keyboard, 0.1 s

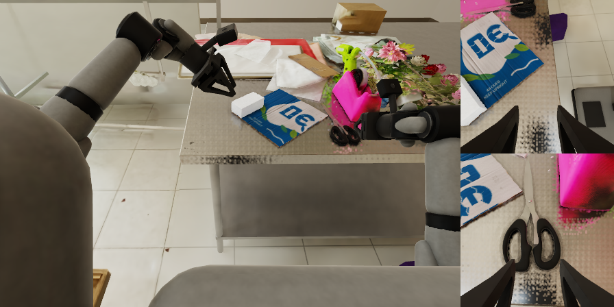R 374 403 493, -3 65 76, 100 0 4, 40. L 2 296 510, 74 67 -3, -5 1 -100, 36. Base. Camera 482, 0 72 69, 100 0 0

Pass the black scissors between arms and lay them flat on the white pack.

R> x1 L> x1 B 1 1 0.0
